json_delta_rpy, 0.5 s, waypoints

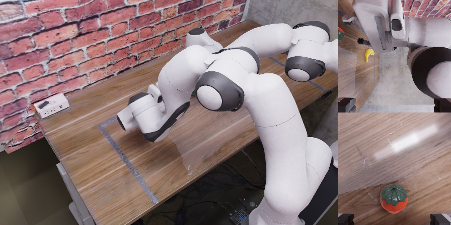R 682 23 79, 0 -2 -100, 45 90 -1, 77. L 561 203 200, -1 -100 0, 0 0 100, 78. Camera -137 799 1046, 54 -42 -73, -61 -79 0

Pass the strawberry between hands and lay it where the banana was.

{"right": {"position": {"x": -3.7, "y": 3.8, "z": -49.0}, "rotation": {"roll": 0.7, "pitch": 0.4, "yaw": 0.2}, "grip": 0.99}, "left": {"position": {"x": 0.0, "y": 0.0, "z": 0.5}, "rotation": {"roll": 0.0, "pitch": -0.1, "yaw": 0.0}}}
